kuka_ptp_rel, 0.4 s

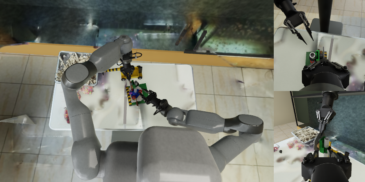R joints -1 33 -76 122 64 1 26, 432 25 307, 60 67 -43, 74 -67 0, 33. L joints -36 -70 90 -59 -32 -46 83, 497 106 319, -41 -12 -91, -24 97 -2, 4. Camera 70 47 1388, 32 0 -95, 5 -100 1

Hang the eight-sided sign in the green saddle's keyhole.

R: GRIP(34.2)
L: PTP_REL {A1 -0.20, A2 0.07, A3 -0.01, A4 -0.22, A5 0.05, A6 0.35, A7 0.02}
L: GRIP(17.7)
